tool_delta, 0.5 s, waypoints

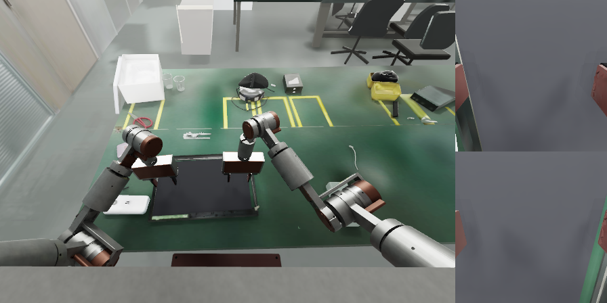R 51 736 431, -8 100 -1, 100 8 5, 78. L -260 739 413, 8 100 1, 99 -8 7, 77. Base. Camera 778, 0 79 62, 100 -1 0

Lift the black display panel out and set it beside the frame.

R501500504501500500499 L501501502500500499499 B500500500
